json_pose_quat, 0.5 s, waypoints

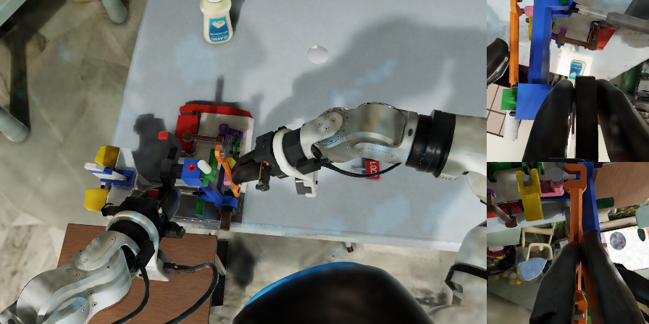R 292 -16 131, 21 71 -67, -88 44 19, 8. L 287 86 148, 62 -46 -64, 41 88 -23, 12. Camera 111 33 661, 33 -11 -94, -32 -95 0
{"right": {"position": [0.292, -0.016, 0.131], "rotation": [0.290, -0.447, 0.798, 0.282], "gripper": 0.008}, "left": {"position": [0.287, 0.086, 0.148], "rotation": [0.378, 0.148, 0.894, -0.192], "gripper": 0.012}}

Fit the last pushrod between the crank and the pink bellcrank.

{"right": {"position": [0.297, -0.017, 0.131], "rotation": [0.317, -0.473, 0.784, 0.246], "gripper": 0.000}, "left": {"rotation": [0.378, 0.147, 0.894, -0.192], "gripper": 0.000}}
